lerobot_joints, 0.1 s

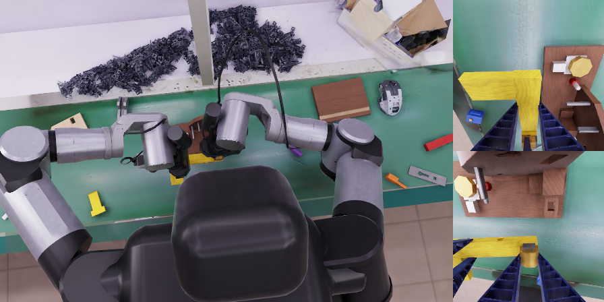R joints -57 -31 58 -102 -61 87 -18, 283 -12 93, -2 17 -99, 4 -98 -17, 26. L joints -79 53 -92 -115 71 58 -89, 282 87 90, 0 -9 -100, 100 4 0, 30. Camera 82 -11 1159, 20 -2 -98, -11 -99 0
{"right_j1.pos": -56.8, "right_j2.pos": -30.6, "right_j3.pos": 58.4, "right_j4.pos": -101.6, "right_j5.pos": -61.2, "right_j6.pos": 87.0, "right_j7.pos": -18.3, "right_grip.pos": 25, "left_j1.pos": -79.0, "left_j2.pos": 53.0, "left_j3.pos": -92.4, "left_j4.pos": -115.3, "left_j5.pos": 70.8, "left_j6.pos": 58.4, "left_j7.pos": -88.9, "left_grip.pos": 29}

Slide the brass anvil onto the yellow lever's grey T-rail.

{"right_j1.pos": -56.9, "right_j2.pos": -30.5, "right_j3.pos": 58.3, "right_j4.pos": -101.3, "right_j5.pos": -61.2, "right_j6.pos": 87.0, "right_j7.pos": -18.5, "right_grip.pos": 37, "left_j1.pos": -78.9, "left_j2.pos": 53.0, "left_j3.pos": -92.4, "left_j4.pos": -115.3, "left_j5.pos": 70.7, "left_j6.pos": 58.3, "left_j7.pos": -88.9, "left_grip.pos": 0}
